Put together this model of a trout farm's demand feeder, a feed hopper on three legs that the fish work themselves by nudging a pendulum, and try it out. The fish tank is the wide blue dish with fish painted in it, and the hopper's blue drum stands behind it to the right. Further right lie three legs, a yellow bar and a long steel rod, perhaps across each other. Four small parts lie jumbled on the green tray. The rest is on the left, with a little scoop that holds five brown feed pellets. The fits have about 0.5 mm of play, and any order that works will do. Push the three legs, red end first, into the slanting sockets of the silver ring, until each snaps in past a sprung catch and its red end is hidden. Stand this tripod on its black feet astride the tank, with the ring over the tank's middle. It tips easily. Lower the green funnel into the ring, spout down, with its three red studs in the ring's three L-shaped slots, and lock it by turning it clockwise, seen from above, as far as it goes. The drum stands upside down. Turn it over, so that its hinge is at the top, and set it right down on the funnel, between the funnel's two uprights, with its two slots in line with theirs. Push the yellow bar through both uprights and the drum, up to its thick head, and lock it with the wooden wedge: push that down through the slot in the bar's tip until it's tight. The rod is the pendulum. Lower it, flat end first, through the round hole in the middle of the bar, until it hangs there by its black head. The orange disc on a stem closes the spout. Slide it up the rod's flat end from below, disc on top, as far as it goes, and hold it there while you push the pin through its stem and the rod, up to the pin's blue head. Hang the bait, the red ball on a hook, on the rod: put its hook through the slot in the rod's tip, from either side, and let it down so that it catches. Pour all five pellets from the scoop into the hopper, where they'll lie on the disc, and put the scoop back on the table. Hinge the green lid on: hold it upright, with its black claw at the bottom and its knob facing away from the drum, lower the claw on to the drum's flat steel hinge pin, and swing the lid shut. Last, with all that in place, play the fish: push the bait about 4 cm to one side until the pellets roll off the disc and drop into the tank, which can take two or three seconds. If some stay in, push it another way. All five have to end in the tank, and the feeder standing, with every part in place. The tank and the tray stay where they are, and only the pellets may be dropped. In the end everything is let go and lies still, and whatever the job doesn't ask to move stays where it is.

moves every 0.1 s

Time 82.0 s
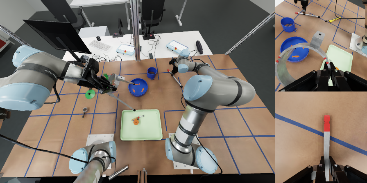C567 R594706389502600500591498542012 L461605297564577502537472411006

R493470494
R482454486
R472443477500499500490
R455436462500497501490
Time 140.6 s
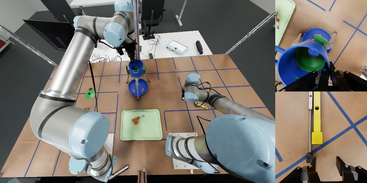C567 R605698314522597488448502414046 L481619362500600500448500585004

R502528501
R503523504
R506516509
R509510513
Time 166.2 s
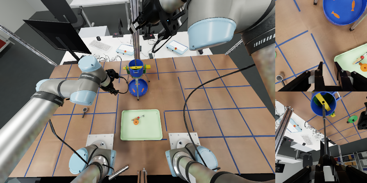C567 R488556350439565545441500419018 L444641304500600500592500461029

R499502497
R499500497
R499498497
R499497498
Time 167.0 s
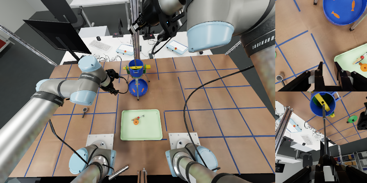C567 R487557350438565545441500419018 L444641304500600500592500461029

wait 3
R500501501
hold
R501504501500501500490
R501506502500502500490
R501509502
R502512502500503500490
R501513501
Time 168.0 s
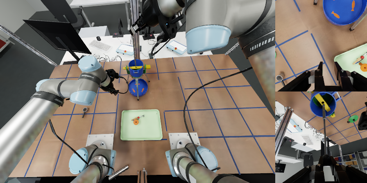C567 R488558350439565546440500420018 L444641304500600500592500461029

R501513501
R501513501
R501513500
R501512500
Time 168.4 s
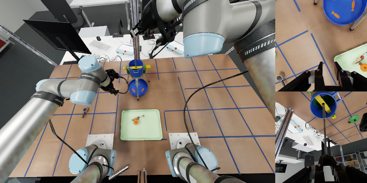C567 R488561350439565546439500421018 L444641304500600500592500461029

R501510500
R500507500
R500505500
R500504500
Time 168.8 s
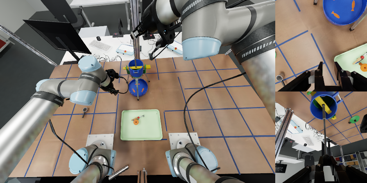C567 R488563350439565546439500421018 L444641304500600500592500461029

R500503500
R500502500
hold
hold
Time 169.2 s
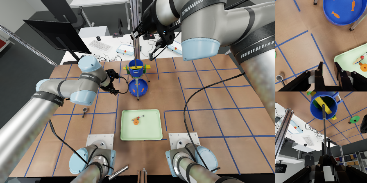C567 R488563350440565546439500421018 L444641304500600500592500461029

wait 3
R500502500
R500504500
R500511500
R500517500500501500490
R500524500
R500529500
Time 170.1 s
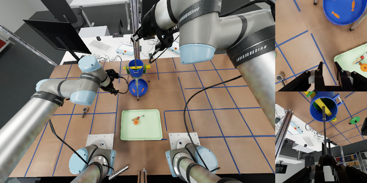C567 R488566350440565547439500421018 L444641304500600500592500461029

R500533500
R500535500
R500536500
R500537499
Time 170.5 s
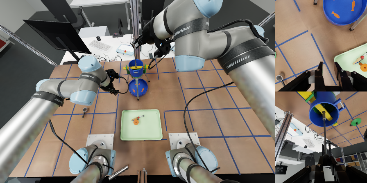C567 R488575350440565547438500421018 L444641304500600500592500461029

R500536499
R500534499
R500533500500502500490
R500531500
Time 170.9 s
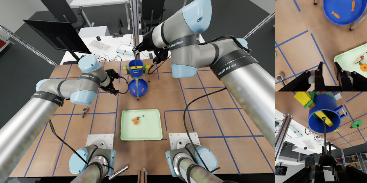C567 R488584350440565547438500422018 L444641304500600500592500461029

R500532500500505500490
R500533500500507500490
R500536500501511500490
R500538500501513500490
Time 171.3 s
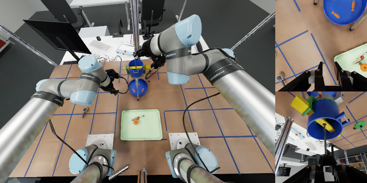C567 R488592350443565551433500425018 L444641304500600500592500461029

R500539500500516500490
R500540500500518500490
R500541500500519500490
R500542500500520500490
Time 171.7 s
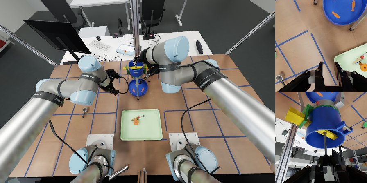C567 R488600350450565557425500434018 L444641304500600500592500461029

R500541500500519500490
R500538500500518500490
R500533500500514500490
R500529501500510500490
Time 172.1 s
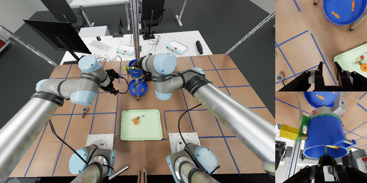C567 R488610350460564565415500448018 L444641304500600500592500461029

R500523501500506500490
R500518501500503500490
R500513501
R500509501
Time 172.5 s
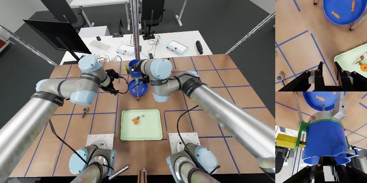C567 R488614350462564567413500451018 L444641304500600500592500461029

R500506501
R500504500
R499503500
R500503500
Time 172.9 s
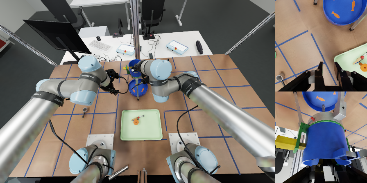C567 R488615350462564567413500451018 L444641304500600500592500461029

R499502500
hold
hold
hold
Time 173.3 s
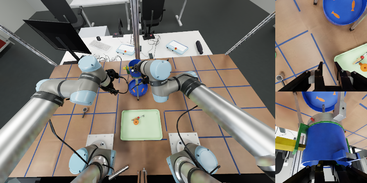C567 R488616350463564567413500451018 L444641304500600500592500461029

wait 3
R500500500
R500500501500500500514
R500500501500500500510
R500500500500500500510
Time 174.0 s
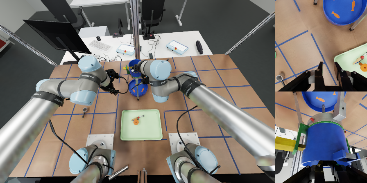C567 R488616350463564567413500451018 L444641304500600500592500461029

R500500500500500500510
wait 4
R501497499
R502495497
R505486492
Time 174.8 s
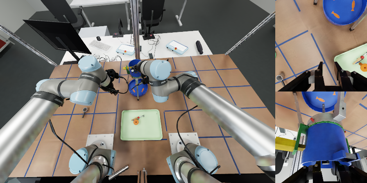C567 R488615350463565567413500451027 L444641304500600500592500461029

R507477487
R507470476499498498500
R506467466498497497500
R498476449494492491516
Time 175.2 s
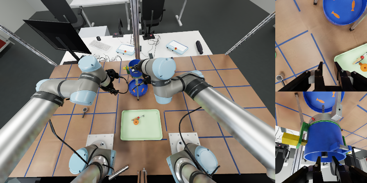C567 R489610345463566566413501450027 L444641304500600500592500461029

R491487434491487486516
R482510420488481480516
R475530411486477475516
R472551409485475472500
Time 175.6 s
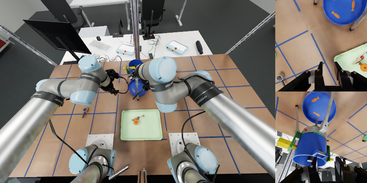C567 R485611328465577554422508438044 L444641304500600500592500461029

R470567411485474470500
R471580416486475469500
R473591421487475469500
R475599427487476468500
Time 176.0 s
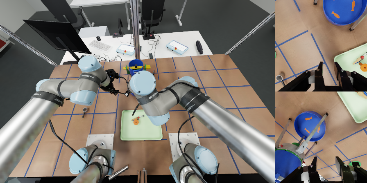C567 R479625310475588540437517424044 L444641304500600500592500461029

R477603431487476468500
R479605434488477467500
R480607435488477466500
R482607435487477463500
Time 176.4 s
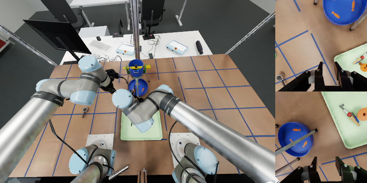C567 R473650294493596527459522412044 L444641304500600500592500461029

R484606434487476461500
R485600431485476456500
R487596427484475452500
R491582421483475447500
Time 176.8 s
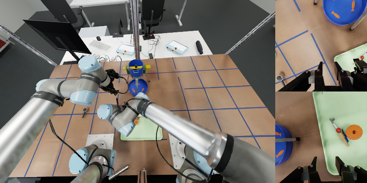C567 R469678275526595516488520403044 L444641304500600500592500461029

R494568417482475443500
R498547425484478448500
R500530433486482453500
R501516453490487466500
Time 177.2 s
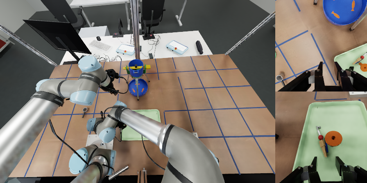C567 R468692257562577513512506401044 L444641304500600500592500461029

R501508468494492477500
R501503482496495487500
R501501491498497493500
R501501495499499497500
